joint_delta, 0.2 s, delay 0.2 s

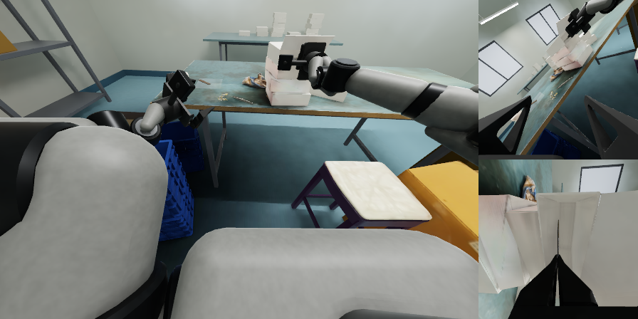R joints -62 48 -50 -103 -17 36 -11, 704 -166 171, 99 9 -14, 14 1 99, 1. L joints -32 101 -40 -138 35 -24 9, 497 171 119, 78 -63 -1, -48 -59 -65, 89. Torso joints 320. Base. Camera 64 62 304, 69 -1 -73, 0 -100 2

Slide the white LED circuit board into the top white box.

R497498501500500497496507 L499500500500502499500501
